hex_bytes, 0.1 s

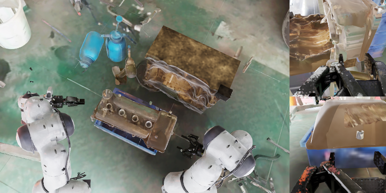R 323 1407 265, -89 16 42, 43 0 90, 71. L -270 1351 485, 98 15 8, -16 99 7, 43. Camera 1534, 7 93 36, 100 -8 0

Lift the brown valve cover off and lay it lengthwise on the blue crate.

done
